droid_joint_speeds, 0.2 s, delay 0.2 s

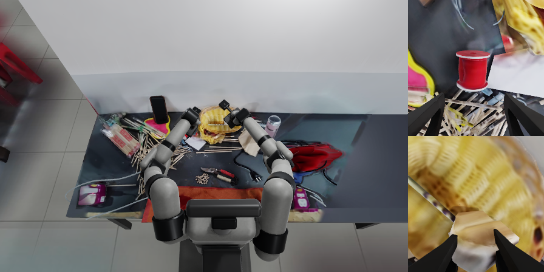R joints -41 14 -39 -68 16 51 -22, 610 -87 75, 42 26 -87, 67 -73 11, 33. L joints -34 17 -32 -89 5 89 -19, 539 149 96, 25 9 -96, -53 -82 -21, 60. Camera -145 35 1221, 50 1 -87, -1 -100 -2

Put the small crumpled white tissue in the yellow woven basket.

[-0.01, -0.12, 0.04, 0.20, -0.11, -0.09, -0.06, 0.69, 0.00, 0.00, 0.00, 0.00, 0.00, 0.00, 0.00, 0.32]
